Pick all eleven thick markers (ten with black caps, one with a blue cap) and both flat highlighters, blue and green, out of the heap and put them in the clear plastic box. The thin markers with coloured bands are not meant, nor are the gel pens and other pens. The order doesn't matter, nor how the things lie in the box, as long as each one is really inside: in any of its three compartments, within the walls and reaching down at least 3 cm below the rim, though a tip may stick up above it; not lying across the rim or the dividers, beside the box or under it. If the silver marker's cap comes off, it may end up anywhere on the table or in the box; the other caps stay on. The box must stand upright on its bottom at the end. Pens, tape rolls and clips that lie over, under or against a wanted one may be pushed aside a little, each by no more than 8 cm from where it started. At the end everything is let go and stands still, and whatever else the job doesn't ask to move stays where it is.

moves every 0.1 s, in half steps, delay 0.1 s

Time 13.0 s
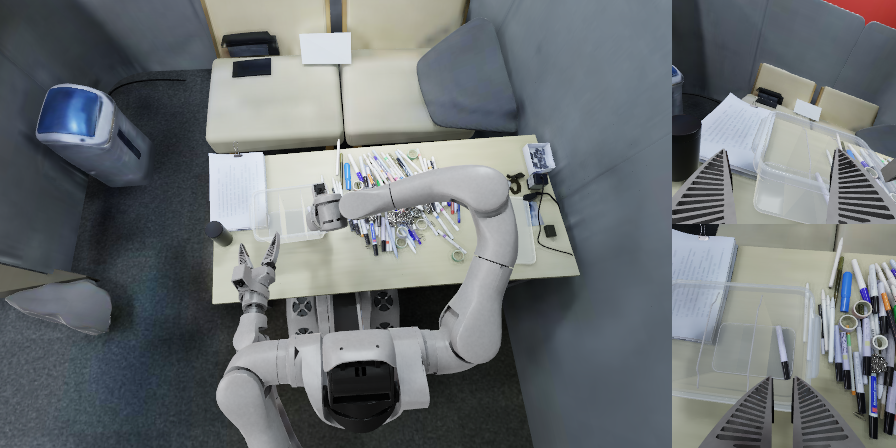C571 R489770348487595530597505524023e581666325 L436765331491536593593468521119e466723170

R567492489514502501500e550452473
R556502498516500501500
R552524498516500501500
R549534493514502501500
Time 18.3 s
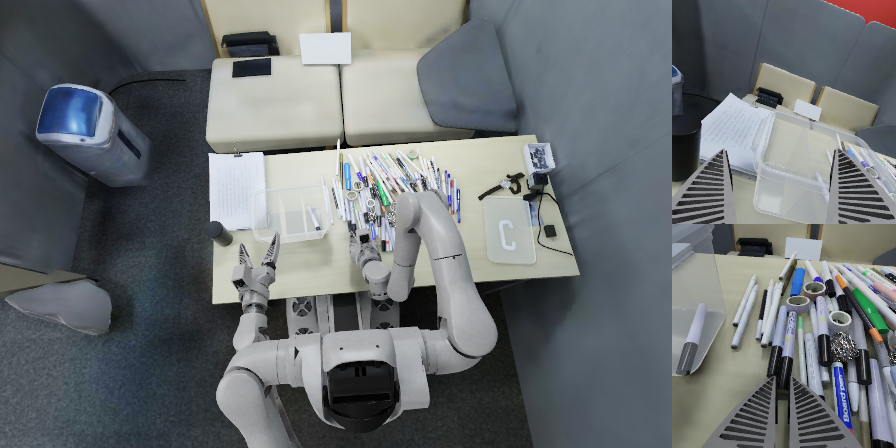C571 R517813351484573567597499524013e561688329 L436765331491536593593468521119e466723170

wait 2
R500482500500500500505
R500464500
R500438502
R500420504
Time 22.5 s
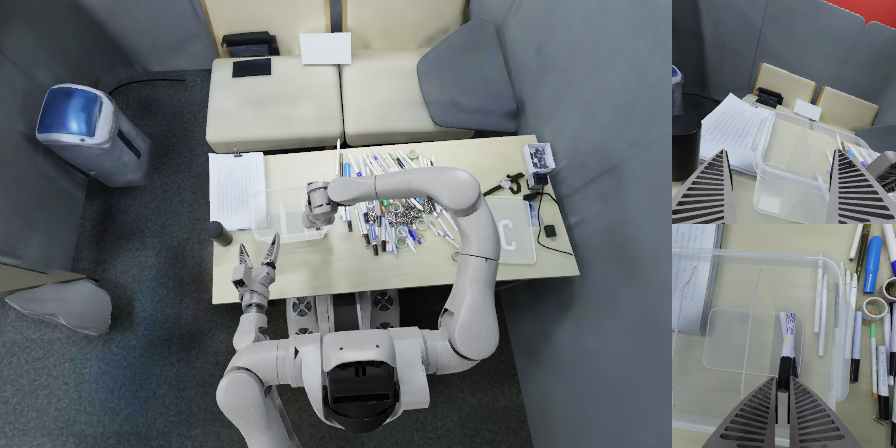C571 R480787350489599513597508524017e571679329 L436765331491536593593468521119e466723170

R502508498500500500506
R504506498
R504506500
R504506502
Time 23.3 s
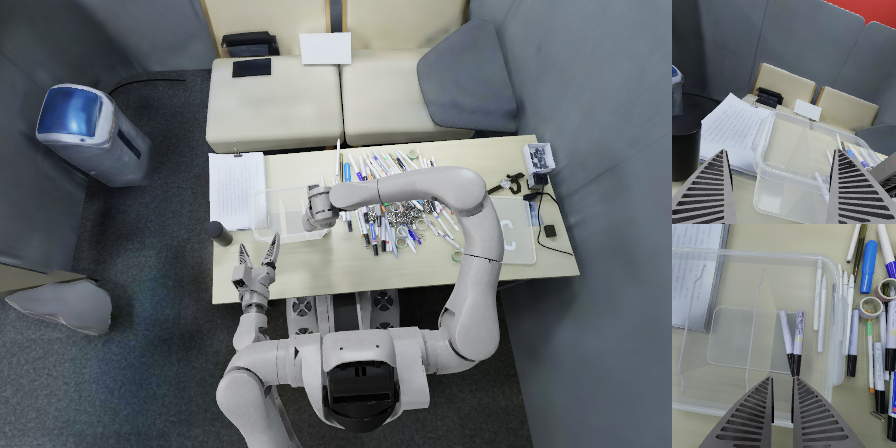C571 R482779347488597519597507525023e574674328 L436765331491536593593468521119e466723170

R506438500514502503500
R502476502
R502494502
R502496500
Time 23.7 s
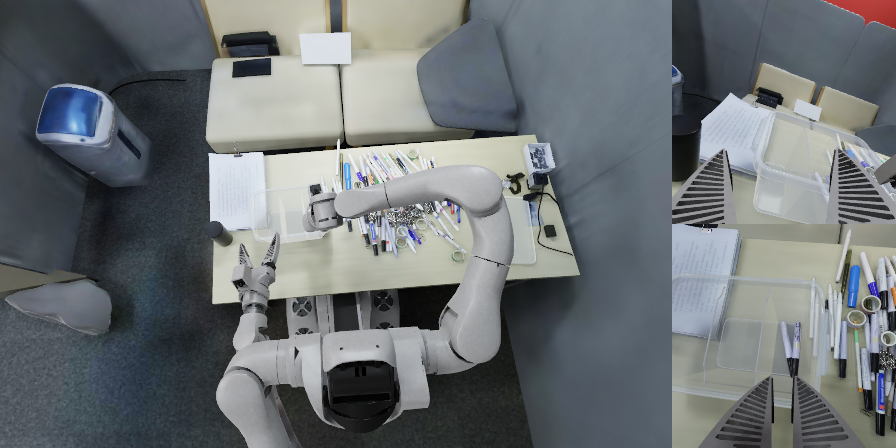C571 R482772347487596525597507524023e576669327 L436765331491536593593468521119e466723170

R500496500
R500496502
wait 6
R522492498506500500500
R544484495512500501500
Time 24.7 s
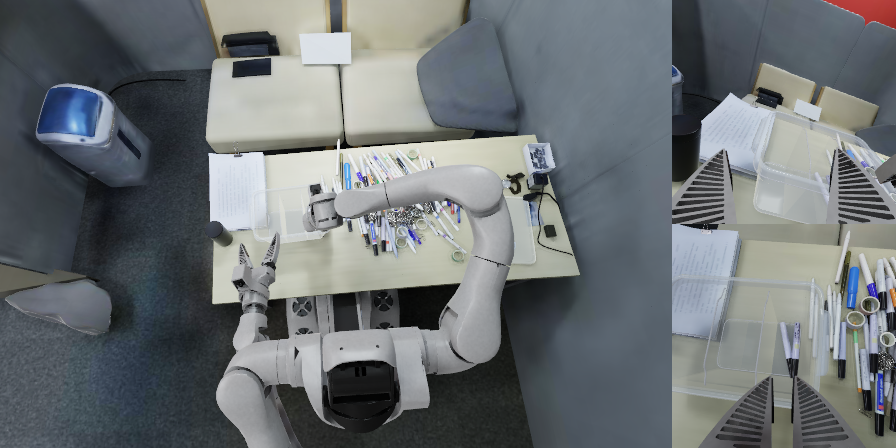C571 R483770347486596526597507524023e579667326 L436765331491536593593468521119e466723170

R564490496516502499500
R572498497518504499500e550458475
R565502494514502501500e540454475
R550512501516500503500
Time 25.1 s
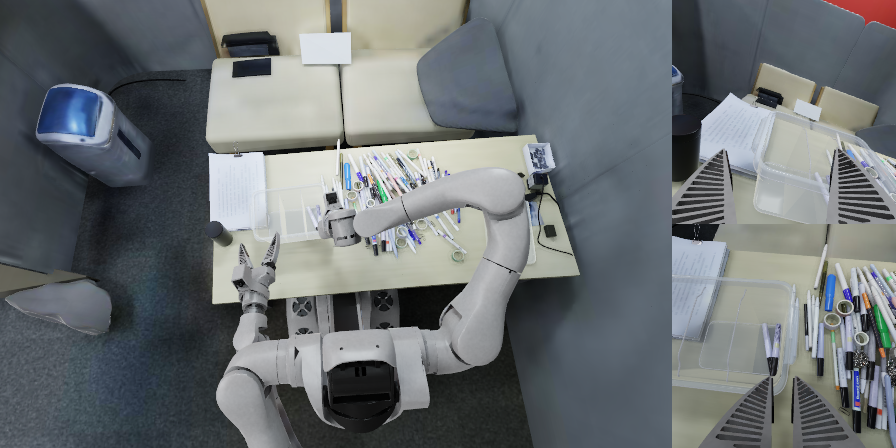C571 R497770345488592536597504524023e586663323 L436765331491536593593468521119e466723170

R552532506520502501500
R544538497516502501500e498486496
R534548496514500503500e476486504
R526554508518498503500
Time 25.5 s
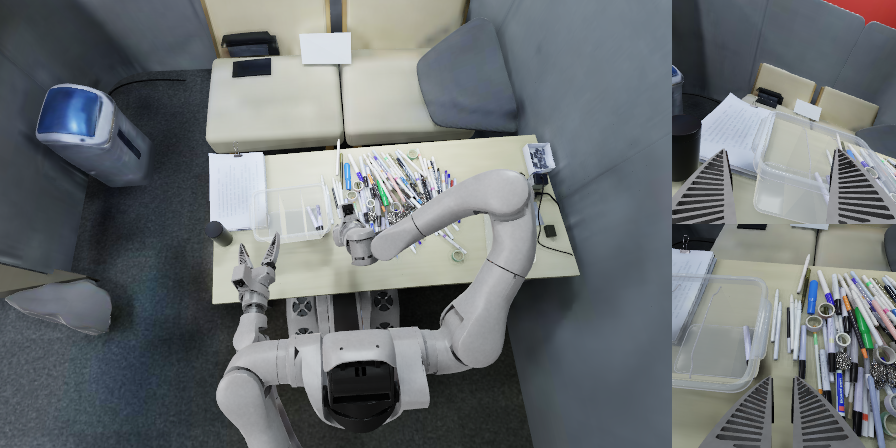C571 R506778347487587548597502523023e588661322 L436765331491536593593468521119e466723170

R522556501516500501500
R520564495514500501500
R522568494512498501500e420530523
R523566492510498501500e412528520
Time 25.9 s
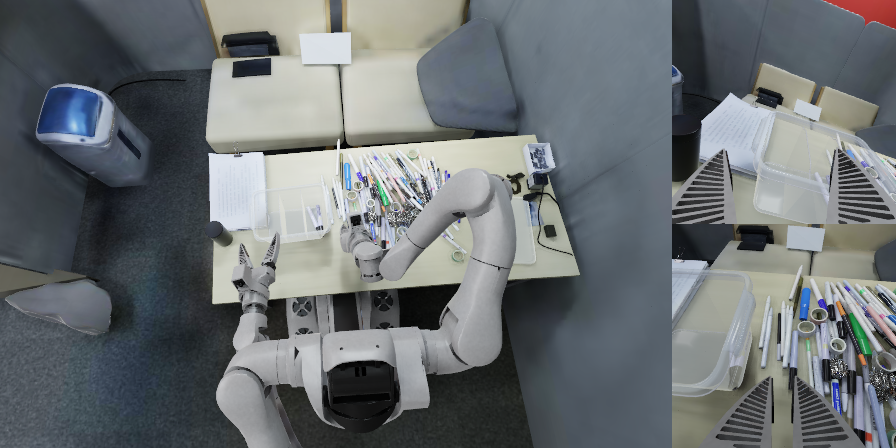C571 R512789349487580558598501522023e579664326 L436765331491536593593468521119e466723170

R506536494508496501500
R502532494506498502500
R508534497506498502500
R512534495506500500500e443530506
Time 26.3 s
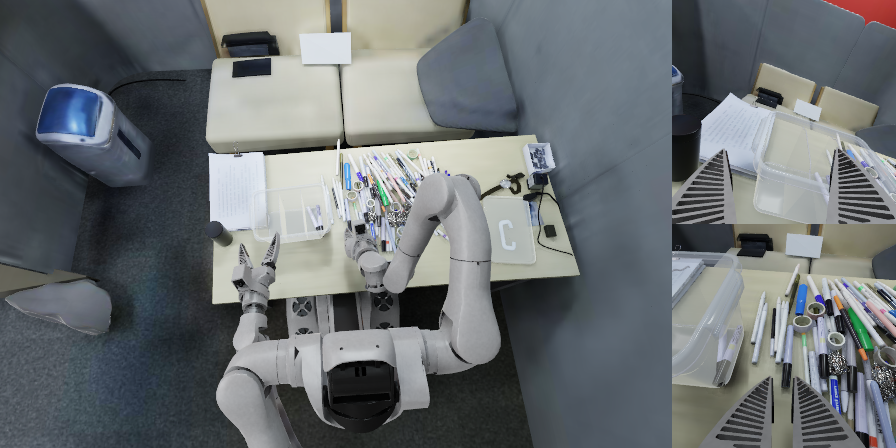C571 R514796349485577562597500523023e567669328 L436765331491536593593468521119e466723170

R508528495506500500500e444526502
R502522496
R502520494502498500500
R502516496
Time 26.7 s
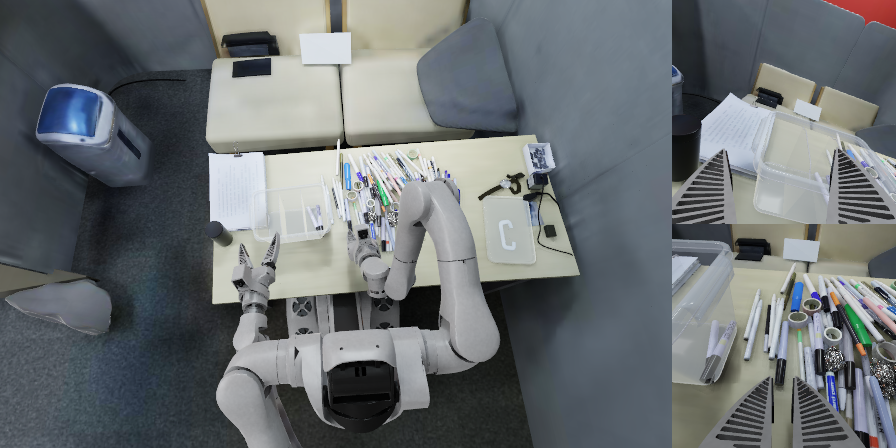C571 R516800349485574565597500523023e560674328 L436765331491536593593468521119e466723170

R504516496502498500500
R504514498e484520501
R502514496502500500500
R504514498
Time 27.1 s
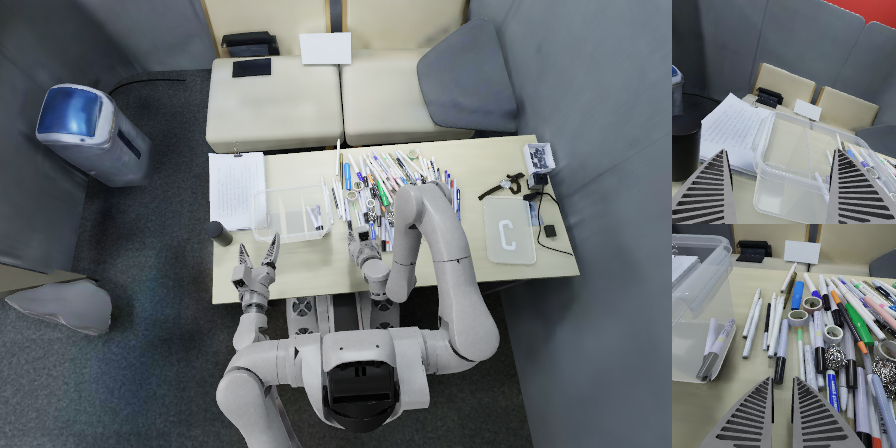C571 R516802349485573566597499523023e558677329 L436765331491536593593468521119e466723170

R504512496
R502506496e510512503
R502504498e510510503
R506506498
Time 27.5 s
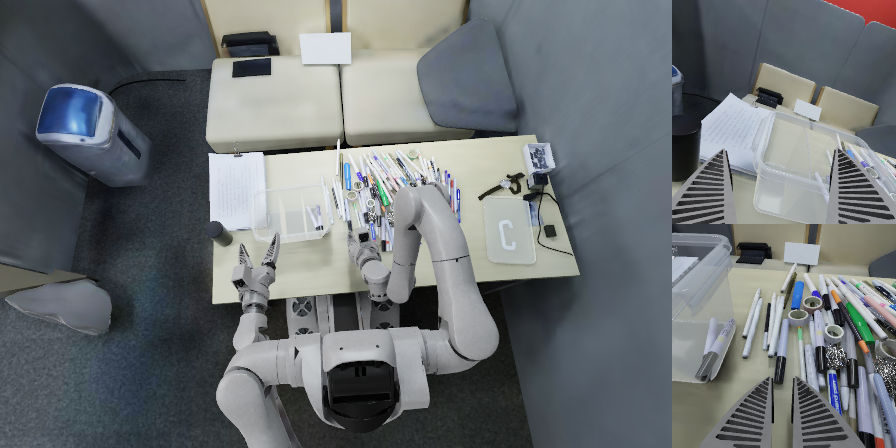C571 R516803349485573567597500522023e558679329 L436765331491536593593468521119e466723170

R504506496
R502506496
R500504496
hold
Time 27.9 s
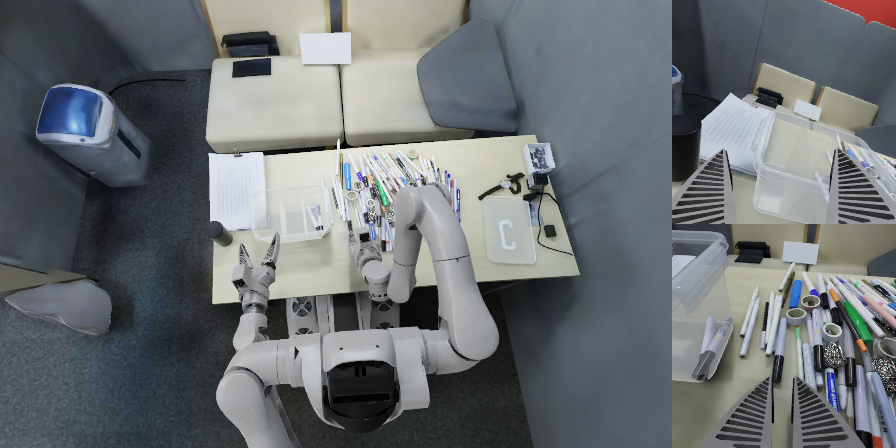C571 R517803349485573567597499522023e559680329 L436765331491536593593468521119e466723170

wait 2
R489516521502506500500
R477532541502514502500
R477536537500512502500
R490534525500508500500
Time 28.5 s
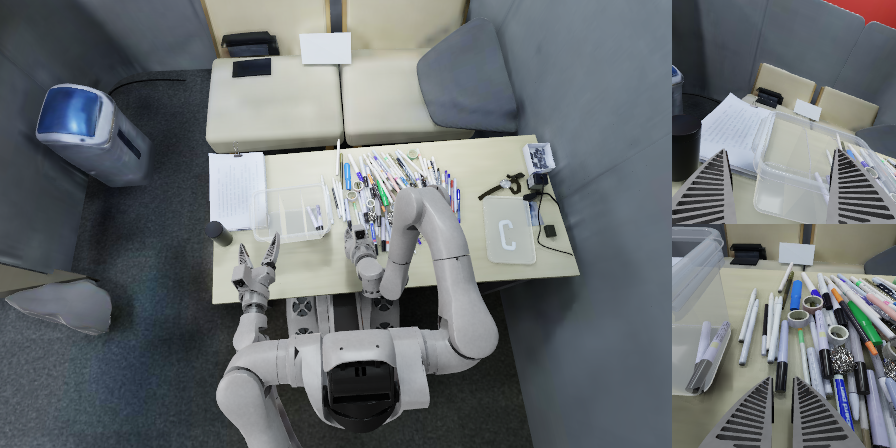C571 R514808355489572568599499517023e559684329 L436765331491536593593468521119e466723170

R493528516e490520499
R493524510e488514499
R492516505
R498510504
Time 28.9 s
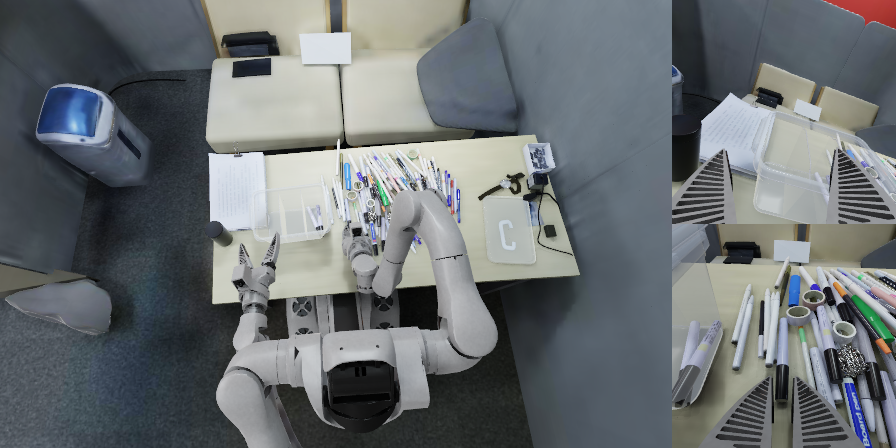C571 R512812358489572568599500515023e559688329 L436765331491536593593468521119e466723170

R500506500
hold
hold
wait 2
R500500500498500500486
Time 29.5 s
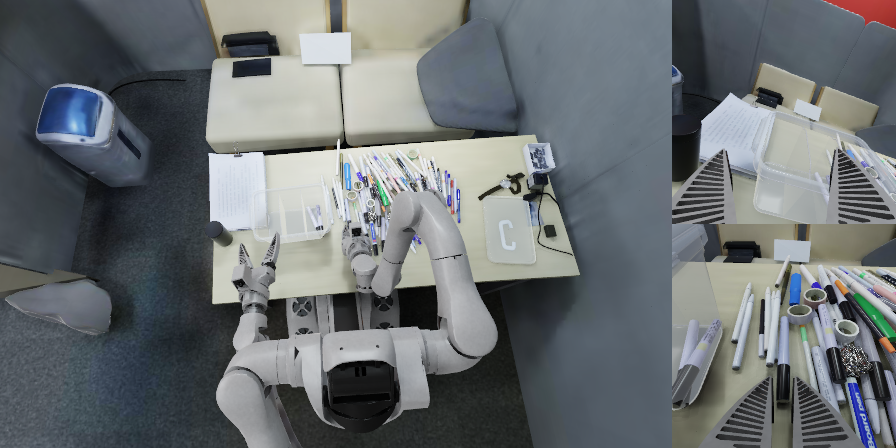C571 R512813358490572568599500515023e559689329 L436765331491536593593468521119e466723170

R500500500498500500486
hold
hold
hold
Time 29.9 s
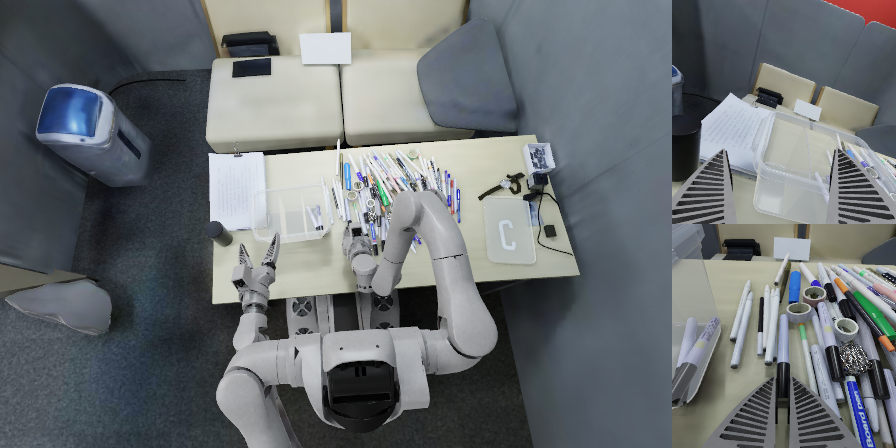C571 R513814357490573568599499515013e559688329 L436765331491536593593468521119e466723170

R498480500500500500505
R500464500
R502440502
R504424504e500424498
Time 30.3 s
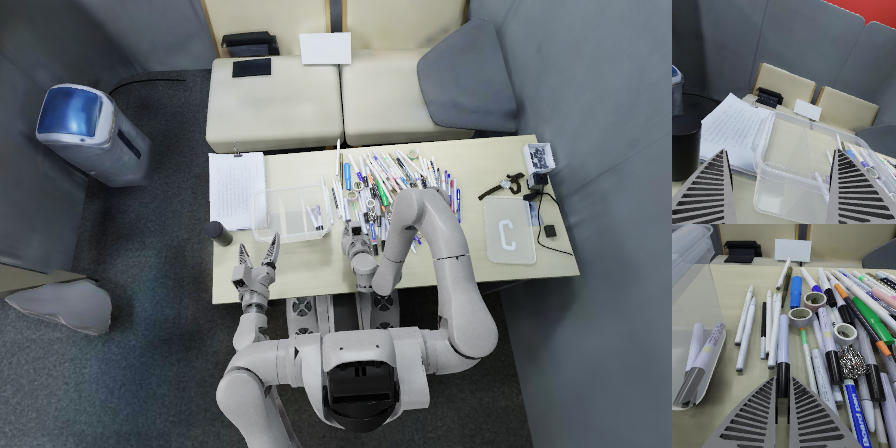C571 R512807357489573567599500516013e560682329 L436765331491536593593468521119e466723170

R504420506e500422494
R498424506
R500456506
R502484506
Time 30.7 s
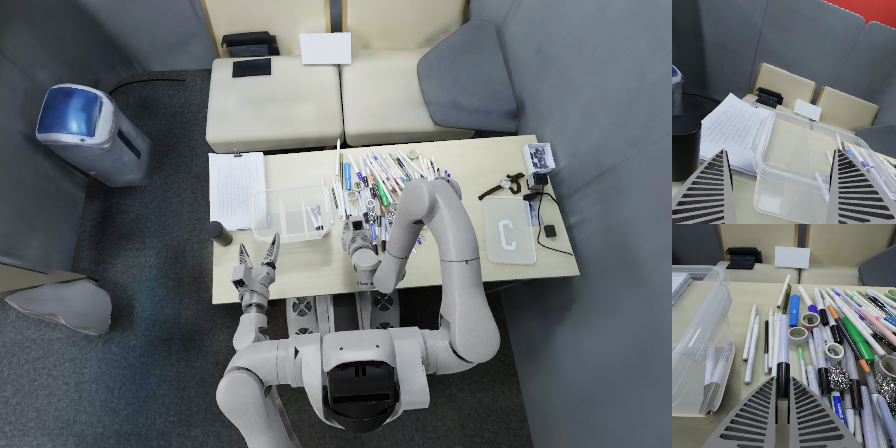C571 R512794357489573568599500516013e561671328 L436765331491536593593468521119e466723170

hold
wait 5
R494474496498500502500
R488448493494500502500
R482416497490500501500
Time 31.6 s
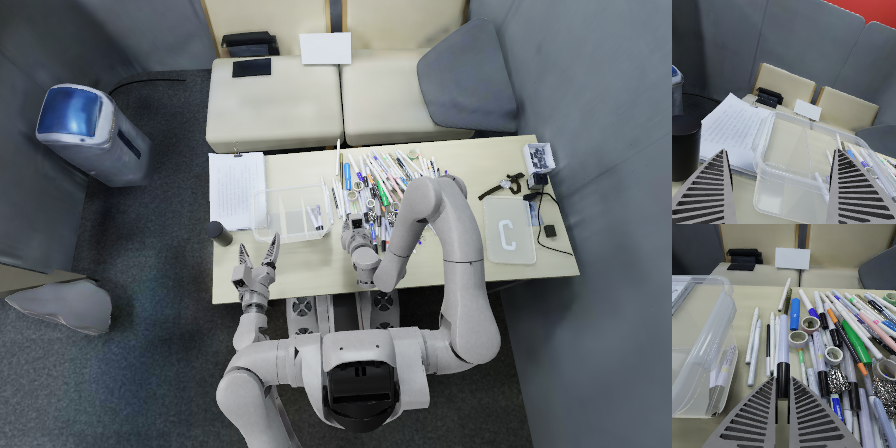C571 R511790356489575566599501516013e566664326 L436765331491536593593468521119e466723170

R478398500488500501500
R470390502488498501500e581410457
R464392500486496501500e577428455
R445406490484490503500
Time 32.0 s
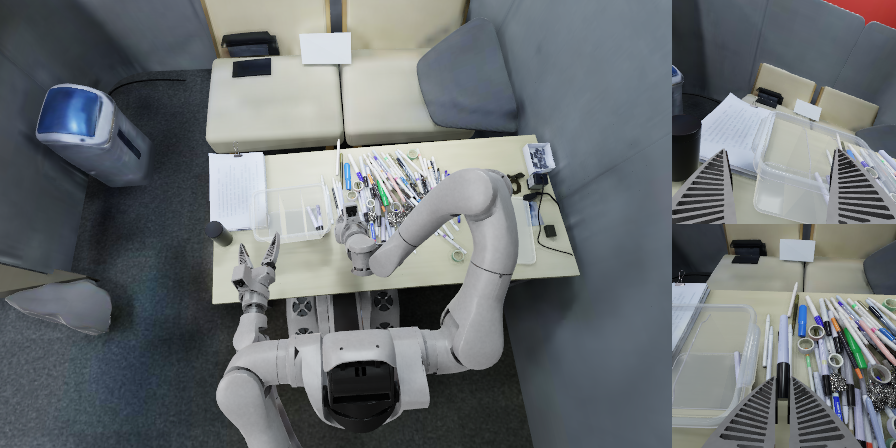C571 R504770353488581557598503518013e577651321 L436765331491536593593468521119e466723170

R433422483480488503500
R431468483476490498500
R435508490474492496500e482548529
R449526486478494497500e481570537
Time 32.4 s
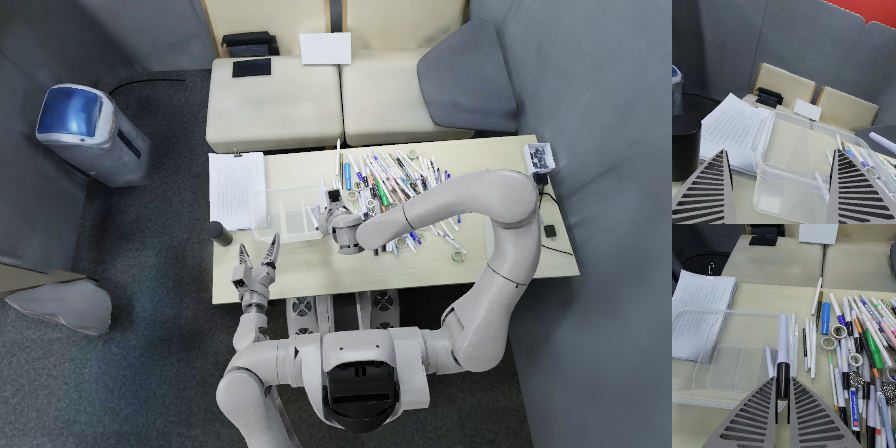C571 R489760351484589543597506525013e581649319 L436765331491536593593468521119e466723170

R466552494476498496500
R472570504474502496500
R476570504476502496500
R482574501478502495500
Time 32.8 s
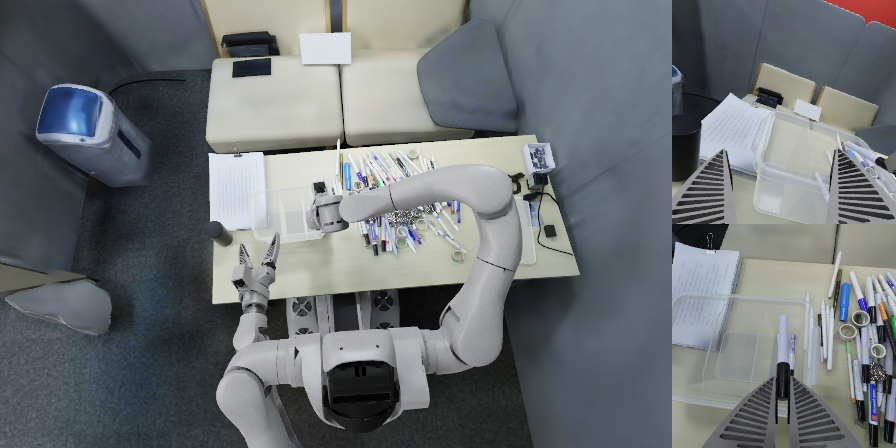C571 R483770351486595529597507524013e577663326 L436765331491536593593468521119e466723170

R484578503480502495500
R490554499486502497500
R494546496488502499500
R494552498488502499500
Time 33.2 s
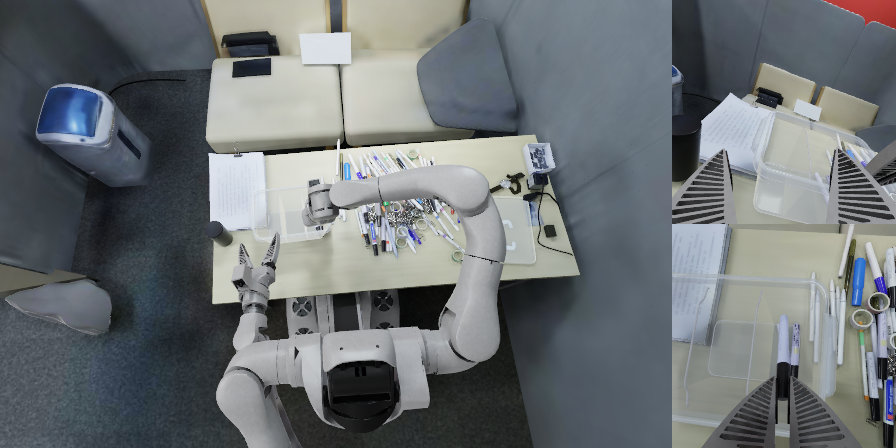C571 R481781353489597519597507522013e572675329 L436765331491536593593468521119e466723170

R494556496488500497500
R496552494490500497500
R501532492494500500514
R500516494496500500511
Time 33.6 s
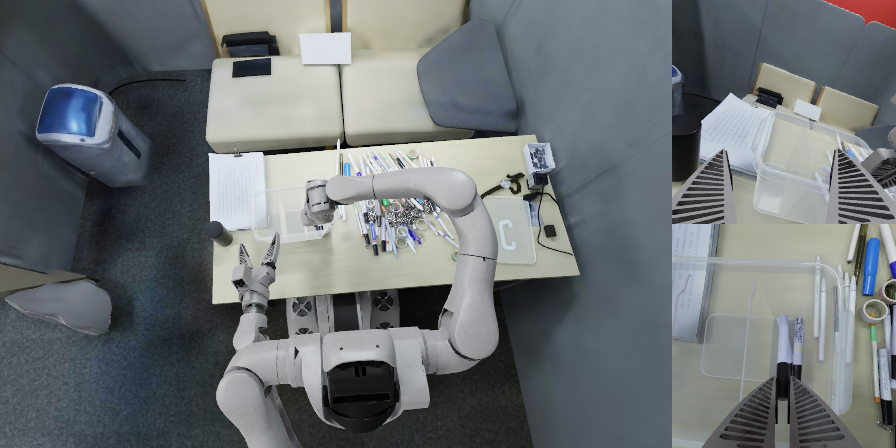C571 R480788352490599514598508521017e570680329 L436765331491536593593468521119e466723170

R502508498498500500506
R502506498
R500506496
R500506498
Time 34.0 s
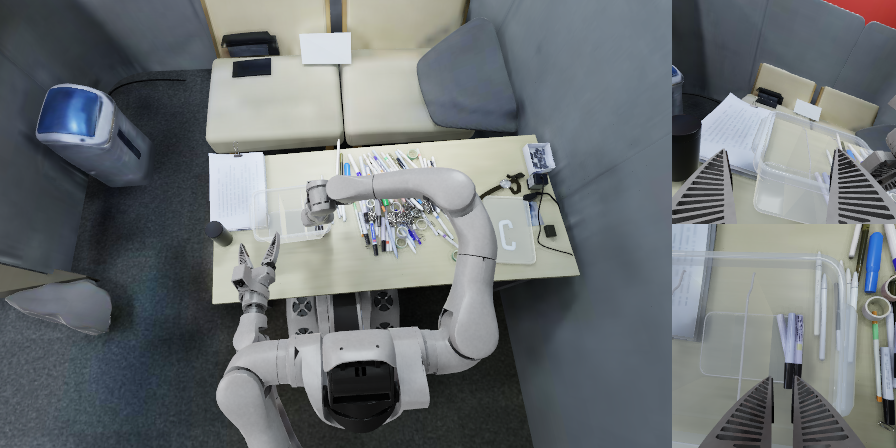C571 R480789352490599513598508521023e570680329 L436765331491536593593468521119e466723170

R504468494508500501500
R507430492516500503500
R506404498522500505500
R508396501524502504500
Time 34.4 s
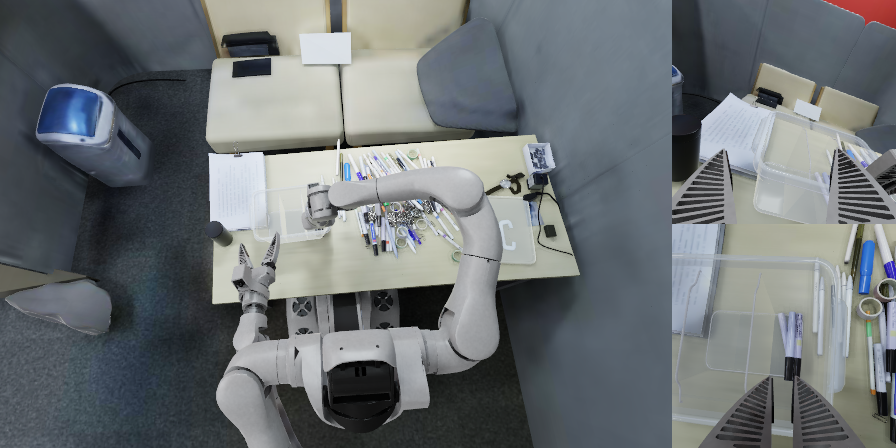C571 R481779349488597520597508522023e573675328 L436765331491536593593468521119e466723170

R504434504516502503500
R501474508508500503500
R502494506
R498496506
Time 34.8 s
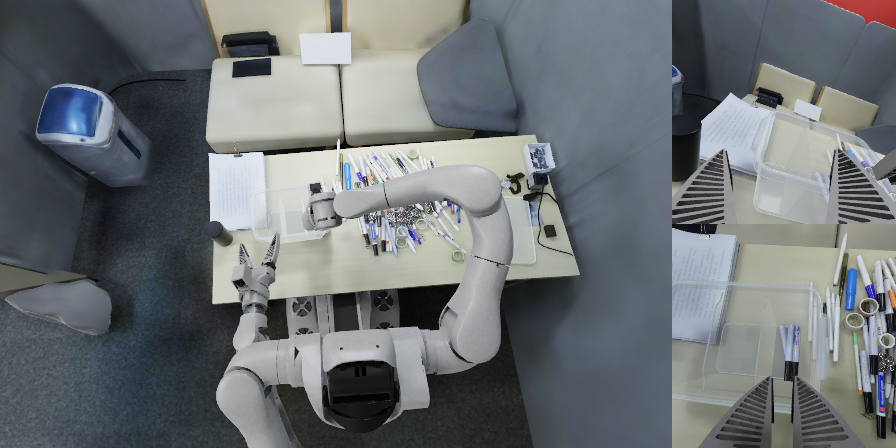C571 R482771349487596526597507522023e576669327 L436765331491536593593468521119e466723170

R498496506
R498496506
R500498504
hold
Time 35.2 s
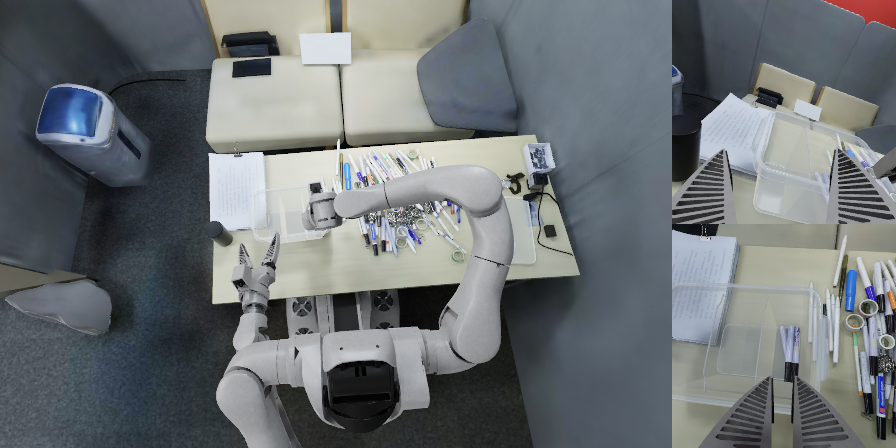C571 R482771350487595527597507522023e576668327 L436765331491536593593468521119e466723170

hold
hold
R523494490502502498500
R548488479
R564494474506502496500
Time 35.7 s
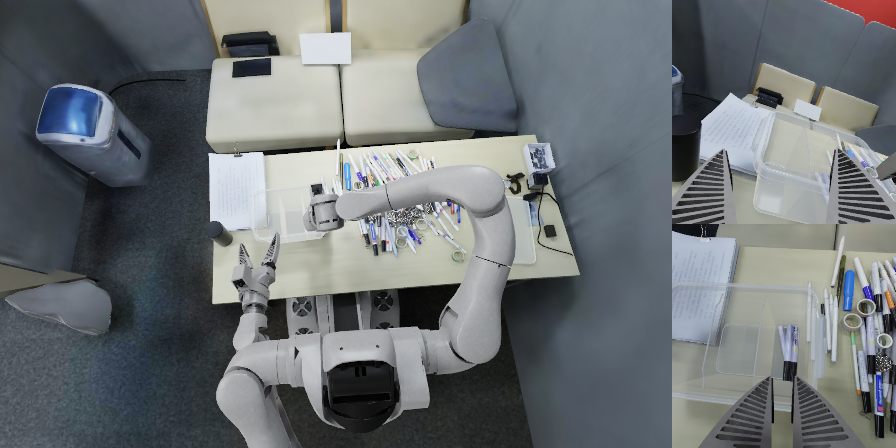C571 R485770347487595528597507522023e579666326 L436765331491536593593468521119e466723170

R568500475506504496500e543466481
R564502472506504498500e540464479
R558512476506504500500
R556524478506504500500
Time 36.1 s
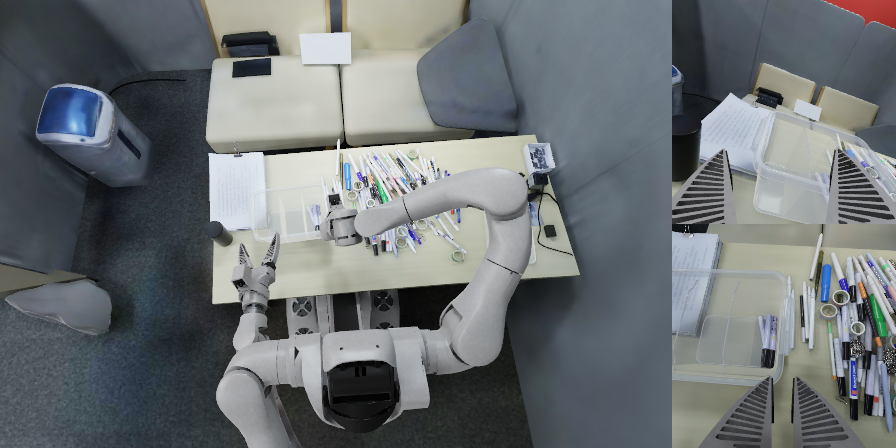C571 R499772342490594532598504520023e587662323 L436765331491536593593468521119e466723170

R556532476506504498500
R552536477506502498500e515486489
R552542477506502500500e507484492
R547538483508502501500
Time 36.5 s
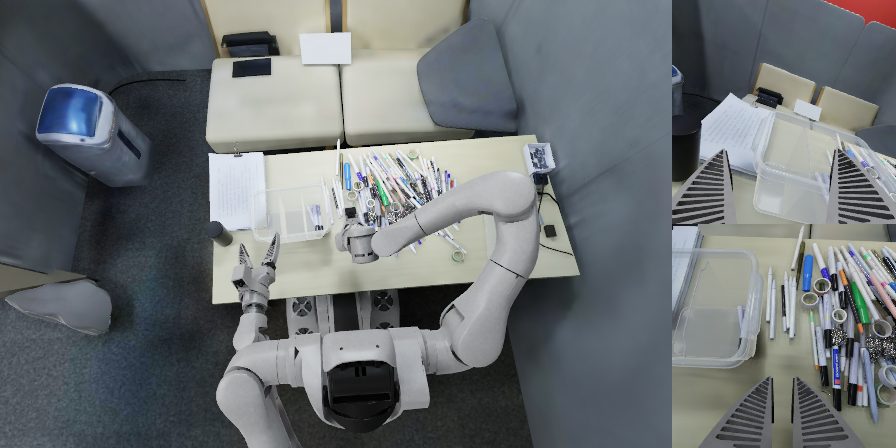C571 R511780338491593537598503518023e592662321 L436765331491536593593468521119e466723170

R547540481506502498500
R548546477506502498500
R546548475504504500500e471492508
R546548473504504500500e457488513
